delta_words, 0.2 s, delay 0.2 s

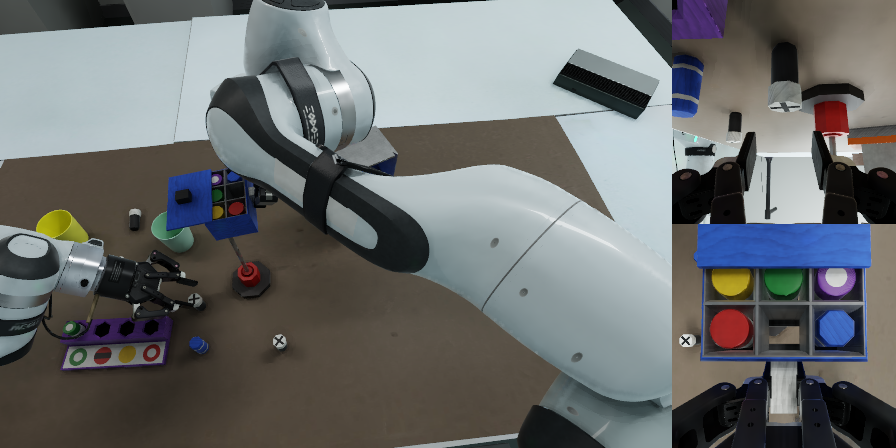R -137 542 377, -27 96 -6, -19 1 98, 19. L -302 726 267, 76 64 1, -1 0 100, 45. Camera 810, 0 86 51, 100 0 0

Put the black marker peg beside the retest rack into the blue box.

R right 0 close 19 L down 2 tipaway 0 close 1
